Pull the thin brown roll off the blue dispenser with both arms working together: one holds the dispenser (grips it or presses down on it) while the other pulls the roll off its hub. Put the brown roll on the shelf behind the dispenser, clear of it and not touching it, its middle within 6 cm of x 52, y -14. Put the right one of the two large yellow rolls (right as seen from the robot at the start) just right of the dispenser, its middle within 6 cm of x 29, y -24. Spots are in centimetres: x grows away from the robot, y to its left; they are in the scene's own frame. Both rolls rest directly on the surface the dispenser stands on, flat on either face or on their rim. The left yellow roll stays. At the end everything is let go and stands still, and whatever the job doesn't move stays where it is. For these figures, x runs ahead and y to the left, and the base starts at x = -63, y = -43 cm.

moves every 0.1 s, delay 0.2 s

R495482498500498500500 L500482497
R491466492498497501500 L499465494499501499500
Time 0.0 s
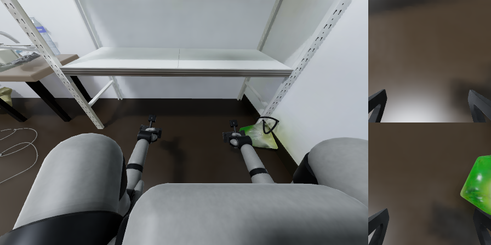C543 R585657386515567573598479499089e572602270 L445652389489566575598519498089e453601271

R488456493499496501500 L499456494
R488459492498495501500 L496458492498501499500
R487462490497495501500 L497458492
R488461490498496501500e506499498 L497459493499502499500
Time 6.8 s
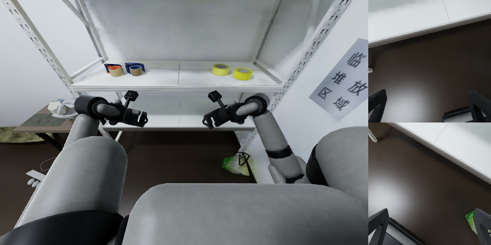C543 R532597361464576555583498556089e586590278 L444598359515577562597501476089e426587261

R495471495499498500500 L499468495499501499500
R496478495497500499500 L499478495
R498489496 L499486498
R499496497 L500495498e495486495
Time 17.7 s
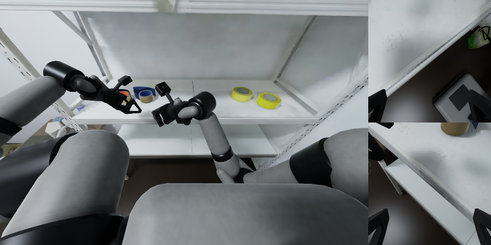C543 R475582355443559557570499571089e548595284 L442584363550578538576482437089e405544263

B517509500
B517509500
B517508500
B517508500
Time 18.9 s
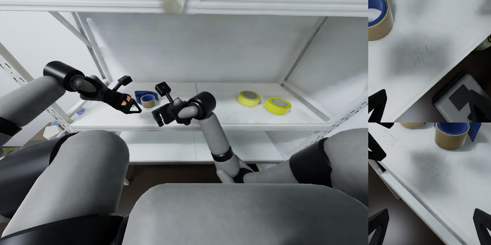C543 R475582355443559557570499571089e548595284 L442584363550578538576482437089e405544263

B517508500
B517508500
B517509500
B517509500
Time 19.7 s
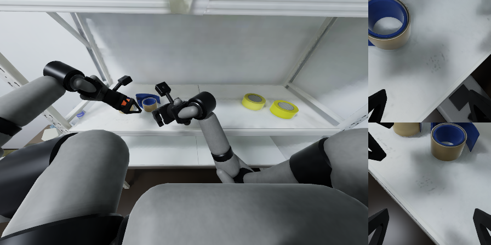C543 R475582355443559557570499571089e548595284 L442584363550578538576482437089e405544263

B517508500
B517508500
B517508500
B517509500
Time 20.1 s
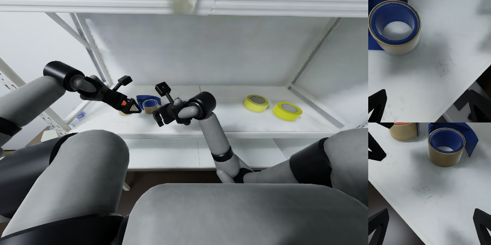C543 R475582355443559557570499571089e548595284 L442584363550578538576482437089e405544263

B517509500
B517509500
B517509500
B517509500
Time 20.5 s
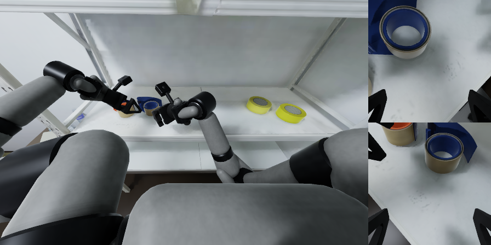C543 R475582355443559557570499571089e548595284 L442584363550578538576482437089e405544263

B517509500
B517508500
B517508500
B516508500
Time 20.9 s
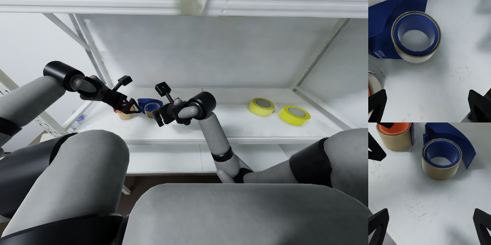C543 R475582355443559557570499571089e548595284 L442584363550578538576482437089e405544263

B516509500
B516509500
B517509500
B517509500
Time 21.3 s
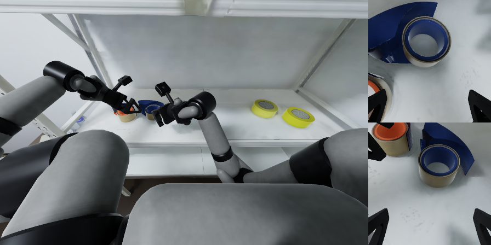C543 R475582355443559557570499571089e548595284 L442584363550578538576482437089e405544263

B517509500
B517508500
B517508500
B517508500
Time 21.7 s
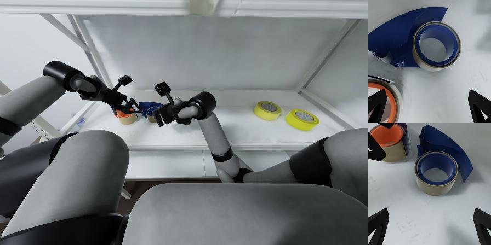C543 R475582355443559557570499571089e548595284 L442584363550578538576482437089e405544263

B517509500
B517509500
B517509500
B513506500
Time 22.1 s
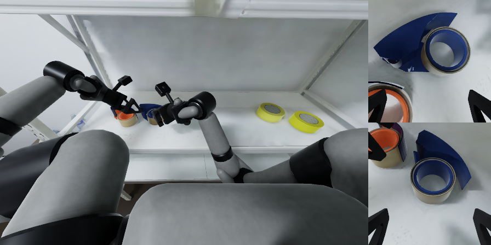C543 R475582355443559557570499571089e548595284 L442584363550578538576482437089e405544263

B508504500
hold
hold
hold
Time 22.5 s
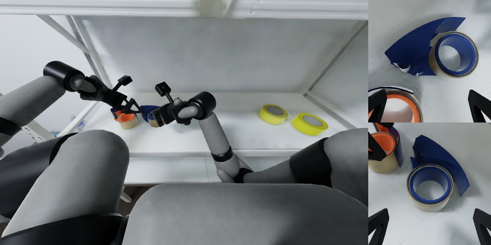C543 R475582355443559557570499571089e548595284 L442584363550578538576482437089e405544263

hold
R499501501500501501500 L501500502498501500493
R498504502 L502501504495502500493
R496508503501502500500 L502498507494503500471
R495511503501503500500 L503492511495504500475
R496513503500504500500 L506495511494505500463
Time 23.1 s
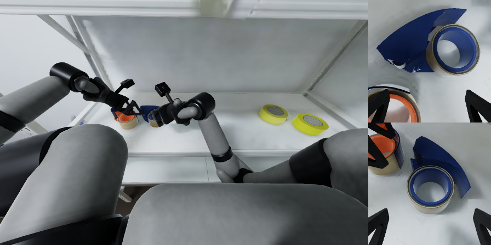C543 R474583355443558558571500571089e548596284 L443587363550580532574478437076e406542266

R497512504500504500500 L507497510493504500476
R497507503e490503491 L506496508495503499488
R497505502500502500500e490503491 L505495508497503499477
R496505500 L504499506496502500477
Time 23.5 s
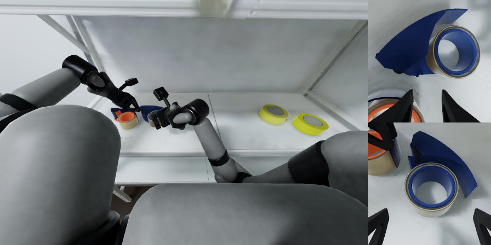C543 R472588356445558560573499568089e546597281 L444588366552583521571472435030e409540273

R496506501500502500500 L506501505495502500489
R498504502 L505499504496502499500
R498504501 L503499504497502499495
R499503503500502501500 L503501504496502500495
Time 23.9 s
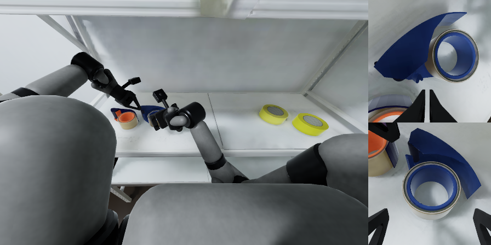C543 R471591357446558561575500567089e544598279 L446588367552584514568468434004e412539278

R499503502e493502493 L504501503497502500500
R501501502e494501494 L504498503
L501498501
hold
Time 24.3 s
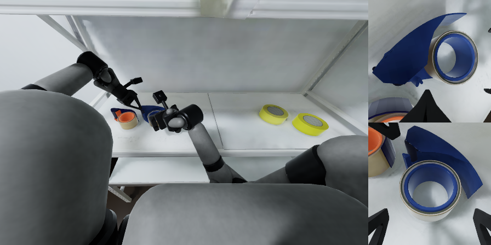C543 R471592358447558562576500565089e543599277 L446588369552585509567466434000e414538281

R500498500
hold
hold
hold
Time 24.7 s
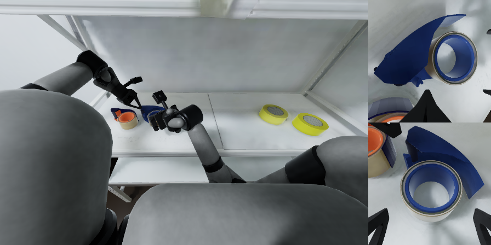C543 R471592358447558562576500565089e542599277 L446588369552585509567466434000e414538281

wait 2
R497502503500501499500 L502503502
R494505506 L503507503
R492508509 L505513503
R492510512501502499500 L505516504499501500500
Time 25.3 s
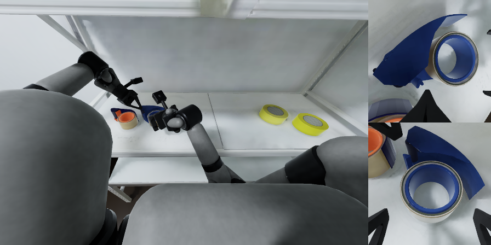C543 R470593358447558562576500565089e541599277 L447589369553585509567465434000e414538282

R493510513 L503516503
R494507512 L503513501
R498504509 L502505502
R500504509e493498498 L500505501
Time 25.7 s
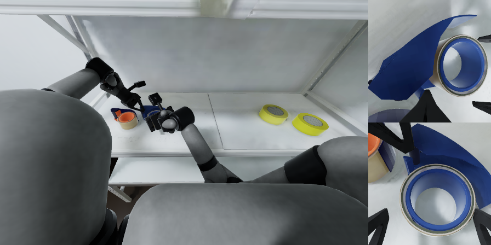C543 R465597361448558562576499565089e539598278 L449594370553585508566465434000e416541284

R500503509e493499498 L499505500
R497504507 L499506500
R497504506 L499505501
R499504507 L499504501
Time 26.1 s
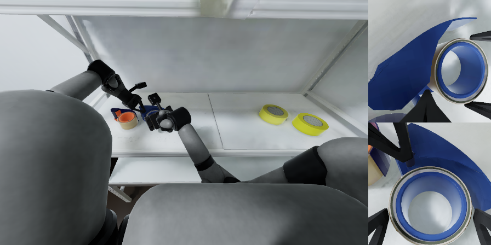C543 R464598364449558563577498564089e537598277 L449596370553584508566465434000e416542284

R499503507 L499504501
R499503507 L499504500
R500501505500501501484 L499502501
R502499504500501501484
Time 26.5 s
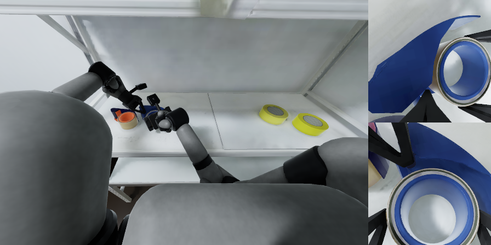C543 R462600365448558563577498564089e536597278 L449597371553584508566465434000e416543284

R503499503500501500489
R503499503500501500490
R503499503500501500490
R503499503
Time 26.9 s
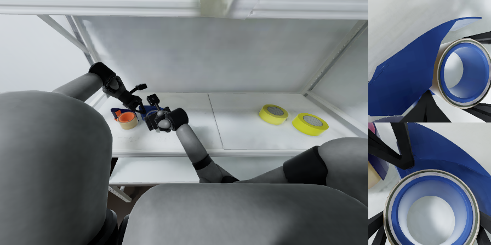C543 R462601366448558563577499564084e536597278 L449597371553584508566465434000e416543284

R502499502
R501499502
R501499502
hold
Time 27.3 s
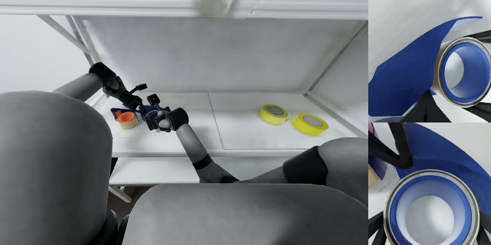C543 R462601366449558563577499564084e536597278 L449597371553585508566465433000e416543284

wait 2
L499502499
L499503499
L499503499
L499502499
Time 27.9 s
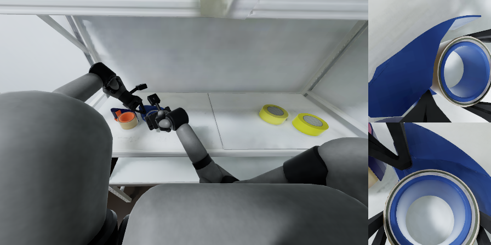C543 R462601366449558563577499564084e535597278 L449597371553584508566465433000e416543284

L499502499
L499502499
L499502499
L499502499
L499502499
L499502499
L499502499
L499502499
L499502499
L499502499
L499502499
R500494500 L499502499
R500490500 L499502499
R500481500 L499502499
R500473500 L499502499
R499463500 L499502499
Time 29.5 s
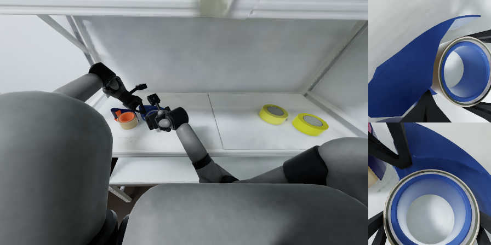C543 R462601366449559562577499564084e535596279 L449597371553584508566465433000e416543284

R498459500 L498502499
R499464501 L498502499
R499470500 L498502499
R499482499 L499502499
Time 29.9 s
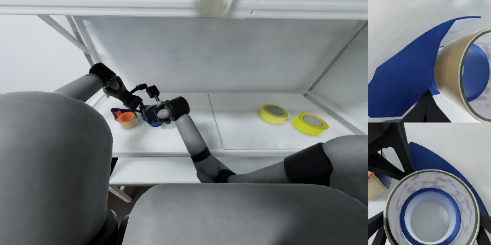C543 R463590366449560562577500563084e532594282 L450597371553584508565465433000e416543284

R498489499 L499502499
R499494499 L499501499
R499494499 L499501499
R499495499 L499502499
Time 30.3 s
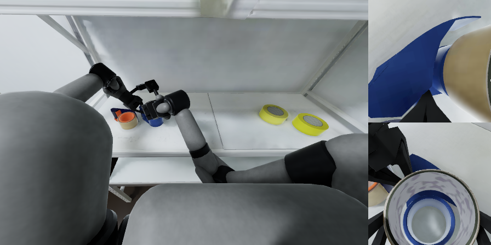C543 R463585367449559563578499563084e531592284 L450597371553584508565465433000e416543284

R499495499
R499495499
R499495499
R499496499
R499498499
L499501499
L499501499
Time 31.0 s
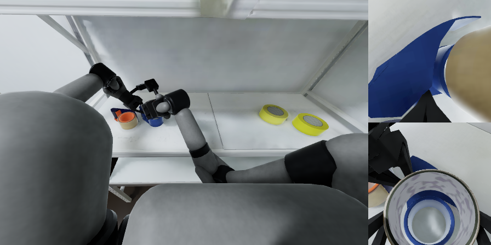C543 R463584367449559563577499563084e531592284 L450597371553584508565465433000e416543284

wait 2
R503499506500499500490 L499494499
R506499512 L499486499
R510500521499497500490 L498482498501500500500
R513503526499497500490 L497479497503500499500
R514503530500497499490 L495475493508500498500
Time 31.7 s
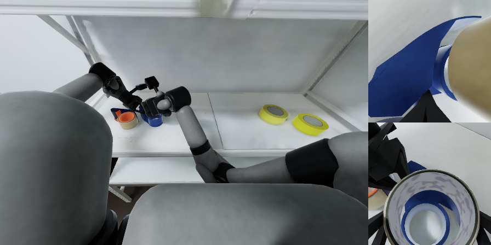C543 R463582369447558562576500565084e532590287 L448597371552585508566465434000e416543283

R513503529500496499490 L491474490512499498500
R515502531500496500490 L484478484514498498500
R516502531500496500490 L482483480514497497500
R516502532500496499490 L485489480511498498500
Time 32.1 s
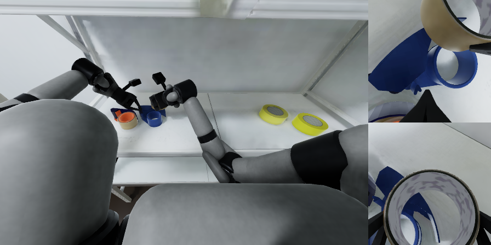C543 R468583380444558560573500568084e538586294 L445589368554582521567473431000e411540275

R516501531500496499490 L490496482506500500500
R511500519 L496498488503500501500
R511500519500498500490 L497496494
R512502526499497501490 L504490499
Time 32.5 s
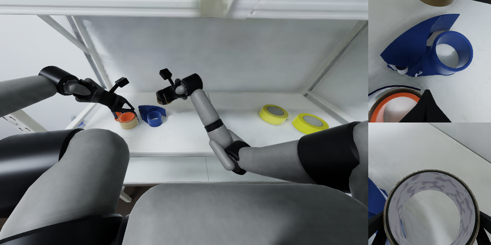C543 R473583392442558557570499572084e543580301 L439587362555576535569481430000e406526262

R519501534500497500490 L508487502501502498500
R519500532500497499490e513475516 L508487502
R515503527500497500490 L508488502
R515506526500498500490 L508490501
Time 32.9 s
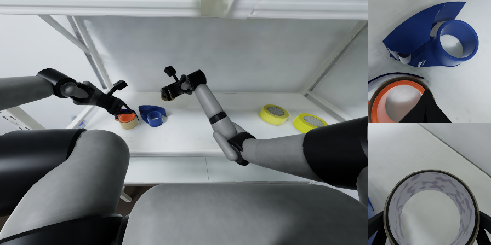C543 R477584402439558554566500575084e546574305 L437588361553577535571483431000e407520262

R513516519 L507492500
R511522514500499500490 L505493501
R506523508 L503495501
R506523505 L501498500
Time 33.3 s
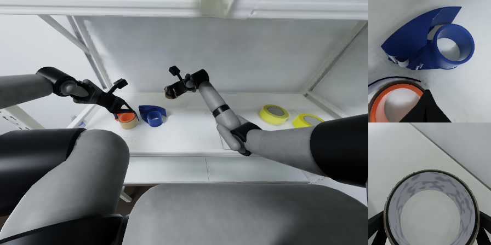C543 R481588410438558552564500577084e548569309 L438586361555576535570482431000e407519262

R505518503
R506514502
R505512502
R504510503
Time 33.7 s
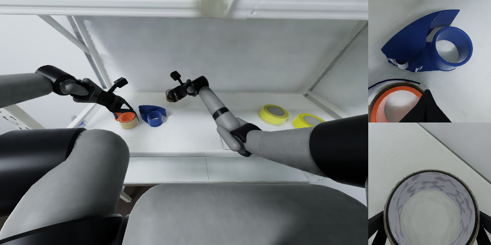C543 R482595412437558552563499578084e548569309 L439586362555576535569482430000e407519262

R504510503
R504510502
R503508502
R503508502
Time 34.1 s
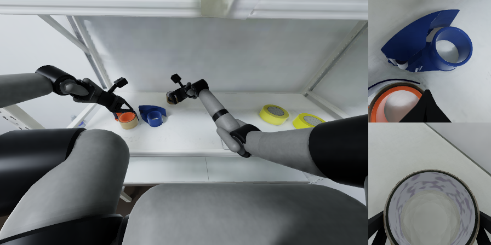C543 R482598412437558552563499578084e548570308 L439586362555576535569482430000e407519262

R503508502
R503507502
R504504501
R503502502
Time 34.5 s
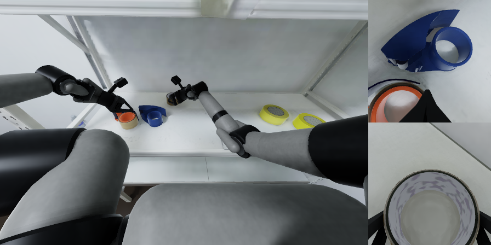C543 R482601413437558551563499578084e548570308 L439586362555576535569482430000e407519262

R504502502
R504500502
R504500502
R504502502
R503501501
hold
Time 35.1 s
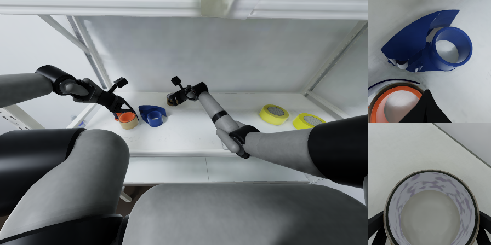C543 R483601413437558551563499578084e548570308 L439586362555576535569482430000e407519262

hold
hold
R501500500499500500514
R501499500499500500507
R503496498500500499505
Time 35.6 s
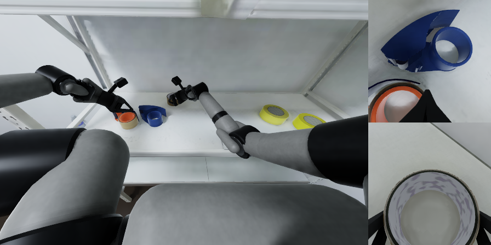C543 R483602413437558552563499578084e548571308 L439585362555576535569482430000e407519262

R504493496
R509489492
R512490487
R515487484
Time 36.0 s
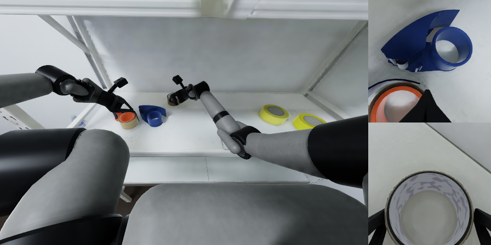C543 R485599413438558553564499577089e549572307 L439585362555576535569482430000e407519262

R516484483
R515479483
R514476484
R517478485498500500500
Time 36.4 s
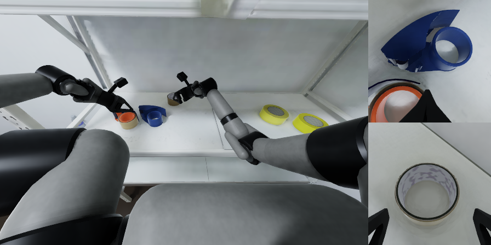C543 R492592408438558553565498576089e556575305 L439585362555576535569482430000e407519262

R522479487498502500500
R529485489498504500500
R535491490498505499500
R527499491498504499500
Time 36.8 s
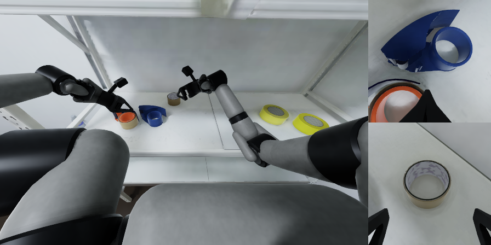C543 R499583403440558554566499575089e562576303 L439585362555576535569482430000e407519262

R526500492498504500500
R530500491497505500500
R535499493498506499500
R534500492498506499495
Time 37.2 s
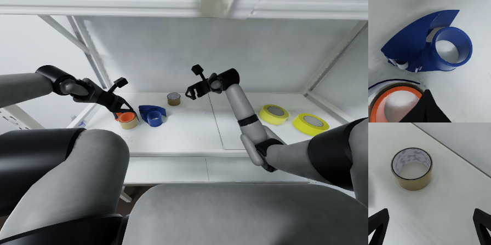C543 R512582400444560558571499570089e568578301 L439585362555576535569482430000e407519262

R533501491497506500495
R532500492498506500500
R532500491498506499500
R532500490497506499500
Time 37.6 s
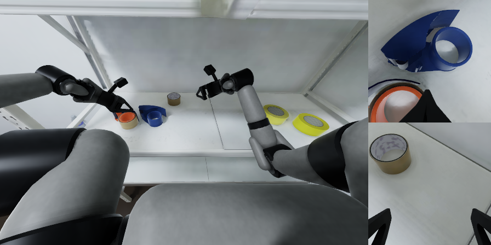C543 R527581398451561562578500562084e574580297 L439585362555576535569482430000e407519262

R532499492498506500500
R532499492498506500500
R532501490497506500500e517498491
R531500491497505499500e518496491
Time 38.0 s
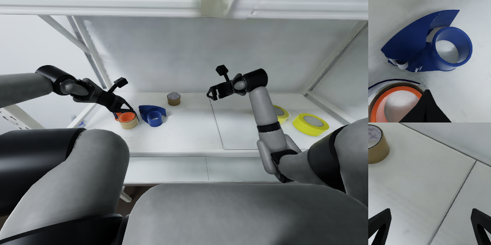C543 R541581396458563566584500554084e579582294 L439585362555576535569482430000e407519262

R534499492498506498495
R534498492499507499495
R532500491498506499500
R531501491497505500500
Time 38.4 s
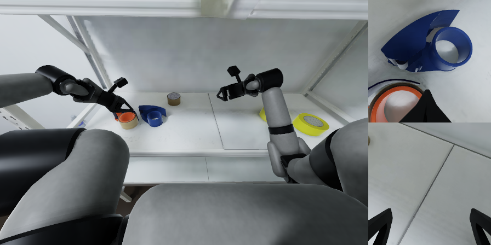C543 R555580393465565568589500546081e584582291 L439585362555576535569482430000e407519262

R533499492498506500500
R532498492498506499500
R529500490498506500500
R531499490498506500500
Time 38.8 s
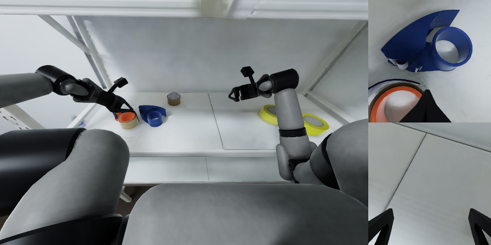C543 R570580391473566570593500536079e588582287 L439585362555576535569482430000e407519262

R530500490498506500500e514494491
R529500489498506500494
R533500489498508499494
R532503488498508500500
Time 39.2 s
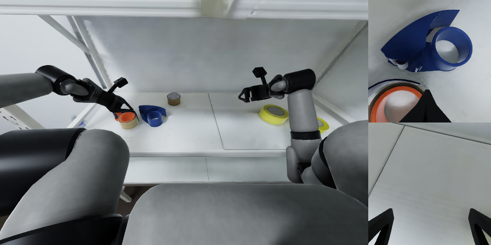C543 R582579387480567571596500528078e593581284 L439585362555576535569482430000e407519262

R530502487498508500500
R532503485498509500500
R530501486499508500500
R530502486499508500494
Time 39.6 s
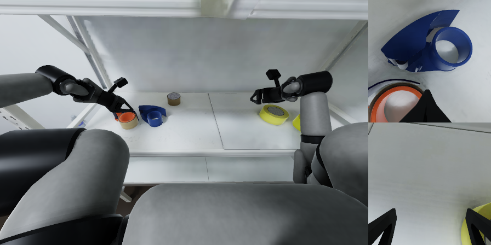C543 R596580383489568572599500515073e595582280 L439585362555576535569482430000e407519262

R530502485498508500494
R530502485498508501500
R532503485498509501500
R532504485498509500500
